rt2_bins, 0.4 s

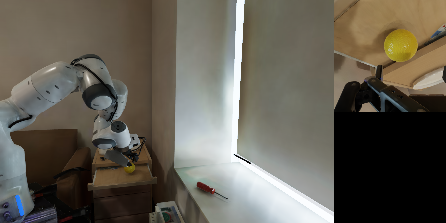R 598 57 77, 53 42 -74, -32 91 28, 87. Camera -202 -843 539, 79 60 -14, 60 -80 1

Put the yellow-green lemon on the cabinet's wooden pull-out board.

0 128 128 128 128 128 128 0
